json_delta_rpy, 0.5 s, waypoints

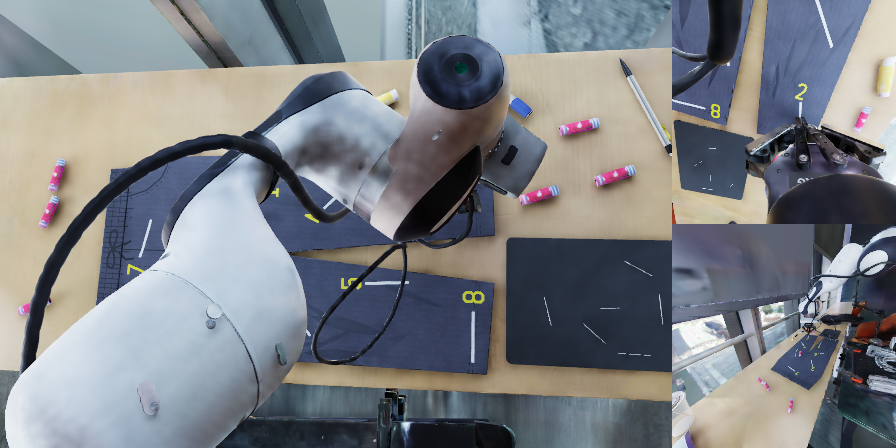R 663 -197 29, 0 0 -100, 96 27 0, 1. Camera 454 -191 850, 17 18 -97, 5 -98 -17

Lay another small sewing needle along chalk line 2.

{"arm": {"position": {"x": 6.5, "y": -8.7, "z": 7.1}, "rotation": {"roll": -0.4, "pitch": -0.4, "yaw": 0.1}, "grip": 0.19}}
